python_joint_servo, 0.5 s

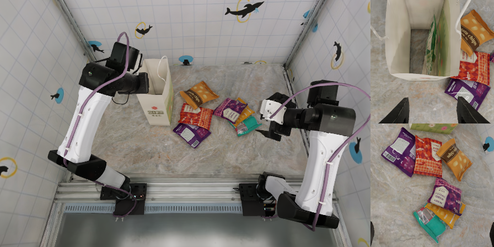R joints -13 60 91 -94 -39 -87, 182 -237 349, 49 53 -69, 87 -26 42, 96. L joints -27 88 117 -84 -8 -22, 308 180 369, 58 -14 -80, -6 -99 13, 40. Camera -174 0 943, 49 3 -87, 1 -100 -3
right.servo_j([-0.232, 1.055, 1.588, -1.637, -0.688, -1.517])
right.gripper.move(0.096)
left.servo_j([-0.477, 1.532, 2.041, -1.458, -0.132, -0.384])
left.gripper.move(0.040)

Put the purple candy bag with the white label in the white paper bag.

left.servo_j([-0.505, 1.510, 2.023, -1.394, -0.217, -0.259])
